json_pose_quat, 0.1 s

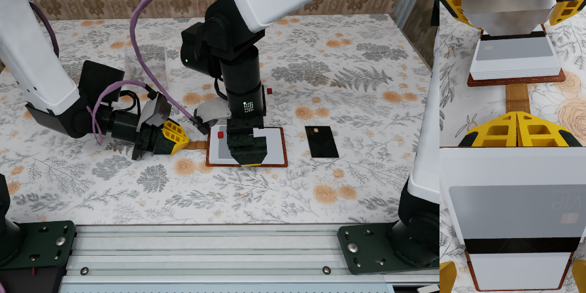R 205 -81 32, 1 -14 -99, 100 -2 1, 93. L 216 53 13, -3 -93 -37, -100 5 -4, 0. Camera -161 -33 457, 63 2 -77, 0 -100 -2
{"right": {"position": [0.205, -0.081, 0.032], "rotation": [0.052, 0.714, 0.697, -0.047], "gripper": 0.093}, "left": {"position": [0.216, 0.053, 0.013], "rotation": [0.396, 0.563, -0.607, 0.398], "gripper": 0.000}}

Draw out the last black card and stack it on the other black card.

{"right": {"position": [0.210, -0.071, 0.039], "rotation": [0.046, 0.715, 0.697, -0.027]}, "left": {"position": [0.210, 0.059, 0.004], "rotation": [0.394, 0.585, -0.602, 0.376]}}
